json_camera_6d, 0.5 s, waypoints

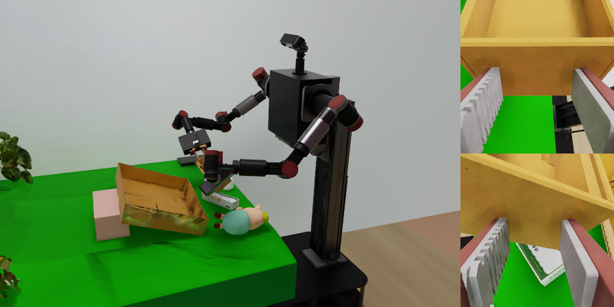R -132 32 2007, 38 79 -49, -93 32 -21, 28. L -40 120 1740, 9 14 99, 75 -66 2, 39. Camera 905, 0 -94 -34
{"right": {"position": [-0.132, 0.032, 2.007], "rotation": [0.011, -0.528, -0.849, -0.926, 0.316, -0.209], "gripper": 0.028}, "left": {"position": [-0.040, 0.120, 1.740], "rotation": [-0.650, -0.741, 0.168, 0.754, -0.656, 0.025], "gripper": 0.039}}

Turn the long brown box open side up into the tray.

{"right": {"position": [-0.131, 0.026, 2.003], "rotation": [0.286, -0.374, -0.882, -0.949, 0.019, -0.316], "gripper": 0.028}, "left": {"position": [-0.039, 0.116, 1.740], "rotation": [-0.431, -0.810, 0.397, 0.902, -0.402, 0.159], "gripper": 0.039}}
